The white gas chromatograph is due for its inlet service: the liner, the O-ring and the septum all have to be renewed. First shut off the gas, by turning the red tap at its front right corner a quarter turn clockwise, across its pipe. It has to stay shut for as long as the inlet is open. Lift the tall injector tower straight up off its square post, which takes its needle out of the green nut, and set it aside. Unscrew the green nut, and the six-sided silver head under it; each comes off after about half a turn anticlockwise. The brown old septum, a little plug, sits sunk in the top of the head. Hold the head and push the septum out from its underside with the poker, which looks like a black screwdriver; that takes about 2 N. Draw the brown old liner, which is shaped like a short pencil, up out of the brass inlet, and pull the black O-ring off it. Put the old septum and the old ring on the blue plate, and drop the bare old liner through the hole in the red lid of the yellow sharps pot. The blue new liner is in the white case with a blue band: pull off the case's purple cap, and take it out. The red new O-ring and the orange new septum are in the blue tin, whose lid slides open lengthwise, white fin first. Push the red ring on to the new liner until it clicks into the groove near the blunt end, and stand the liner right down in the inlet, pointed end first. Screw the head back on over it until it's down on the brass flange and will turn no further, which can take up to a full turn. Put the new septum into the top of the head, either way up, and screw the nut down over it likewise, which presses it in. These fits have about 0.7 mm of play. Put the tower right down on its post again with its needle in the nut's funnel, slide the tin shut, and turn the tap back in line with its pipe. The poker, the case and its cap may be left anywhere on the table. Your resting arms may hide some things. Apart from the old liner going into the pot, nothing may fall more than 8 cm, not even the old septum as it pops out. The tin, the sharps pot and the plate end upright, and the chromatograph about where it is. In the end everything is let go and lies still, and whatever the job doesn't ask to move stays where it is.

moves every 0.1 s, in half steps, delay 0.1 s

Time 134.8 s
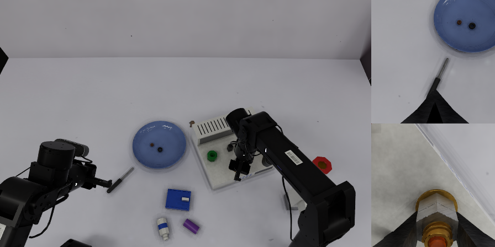C558 R540703335498600501466500406034 L437665317516582556596500472002

R504504501501508498490
R504504501499508497517
R504504499499508497517
R504494501501502498511
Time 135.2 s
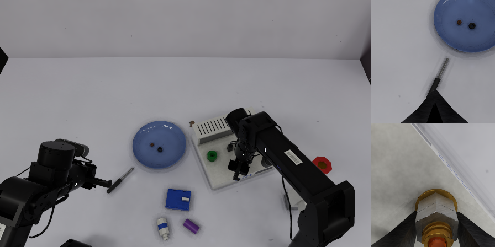C558 R540704335498600500462499408043 L437665317516582556596500472002

R506480502
R495448502501476496500
R485420499501456496500
R473438497499420496505
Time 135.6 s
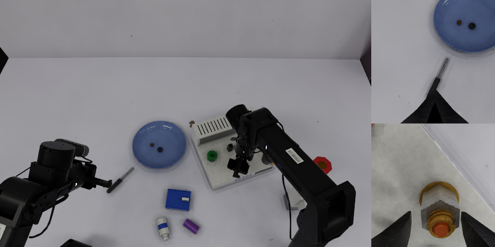C558 R539698336497600502466501406049 L437665317516582556596500472002

R466468495498394493505
R462488500498380493500
R463488504499376496500
R465494509501374496500
